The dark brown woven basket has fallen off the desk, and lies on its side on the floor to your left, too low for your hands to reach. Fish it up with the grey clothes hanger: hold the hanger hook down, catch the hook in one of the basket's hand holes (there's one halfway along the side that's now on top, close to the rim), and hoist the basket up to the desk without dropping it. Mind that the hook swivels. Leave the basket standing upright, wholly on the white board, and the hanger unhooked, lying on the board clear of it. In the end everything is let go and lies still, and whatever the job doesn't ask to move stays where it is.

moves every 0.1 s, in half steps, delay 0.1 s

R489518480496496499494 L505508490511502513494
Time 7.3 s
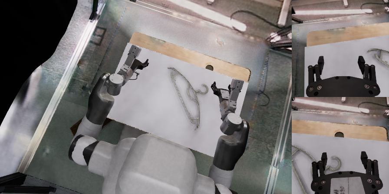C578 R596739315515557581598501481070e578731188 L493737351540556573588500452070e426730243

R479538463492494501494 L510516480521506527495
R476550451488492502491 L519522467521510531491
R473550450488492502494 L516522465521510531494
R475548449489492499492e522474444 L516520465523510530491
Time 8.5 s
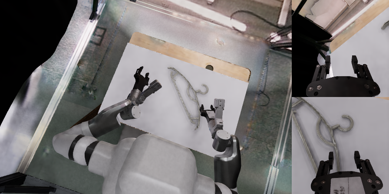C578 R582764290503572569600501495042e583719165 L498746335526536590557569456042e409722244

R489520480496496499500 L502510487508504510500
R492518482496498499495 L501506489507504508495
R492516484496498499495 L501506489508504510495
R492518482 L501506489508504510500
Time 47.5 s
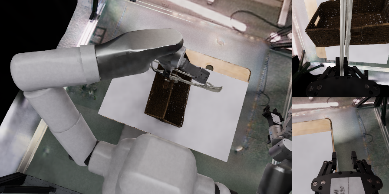C578 R652735284532561572590503457030e602703163 L525684316518597518459524412007e437608284

L461516504496498499494
L440516511496496499494
L433520514496496499494
L429526515496496499494
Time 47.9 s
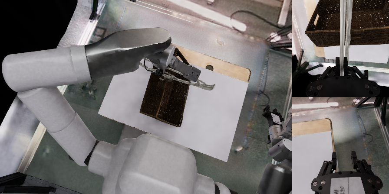C578 R652735284532561572590503457030e602703163 L517687319519597518461524411006e430610285

L428530513496496499494
L434528511494496500494
L436532510494494500494e442544504
L437536512496494499494e439554505
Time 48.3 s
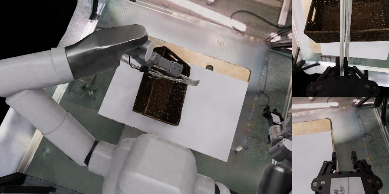C578 R652735284532561572590503457030e602703163 L504691323519597517463523410006e419615283

L444538508495494497494
L445542505493496498494
L441548507494496500494
L443546506496494499494e452556495
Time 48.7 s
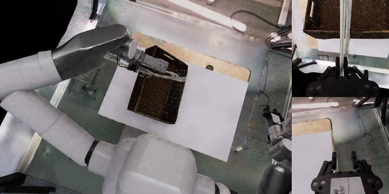C578 R652735284532561572590503457030e602703163 L492698326520597516467522408006e408624283

L447548505495494497494e453562497
L451554504492494496494
L456550502493496498494
L458554501494496500494
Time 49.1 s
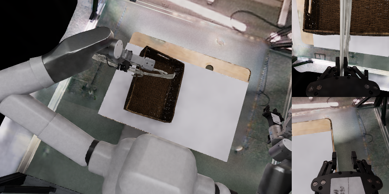C578 R652735284532561572590503457030e602703163 L482706329521596516472521407006e399635281

L456558502495494497494e467560490
L460560499495494497494e467566490
L467554496492494496494
L477546495493496498494
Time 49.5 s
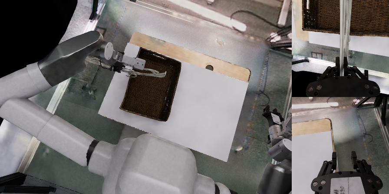C578 R652735284532561572590503457030e602703163 L474716332523596515476521405006e393644278

L480542496
L476546497495500497494e483542487
L470554499494500494494e477552480
L470552497491498486494
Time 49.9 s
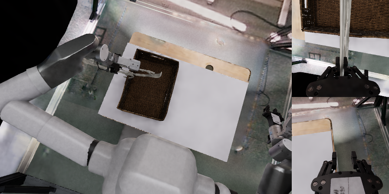C578 R652735284532561572590503457030e602703163 L469723333524596514477520405006e390651276

L470544497490498482494
L472540499491498478494
L474542498489498474494
L487536494489498478494
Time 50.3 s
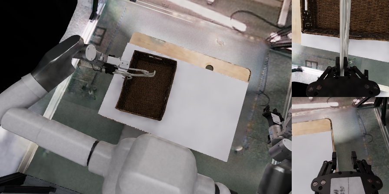C578 R652735284532561572590503457030e602703163 L464731334538592511480519404006e386658270

L497532490491498486494
L516522484494500494494
L523520482
L535516478
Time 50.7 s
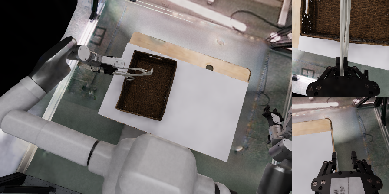C578 R652735284532561572590503457030e602703163 L464735335546588509484518403006e385660268

L541512476
L546504472
L548498472e511500520
L550476473e509500516
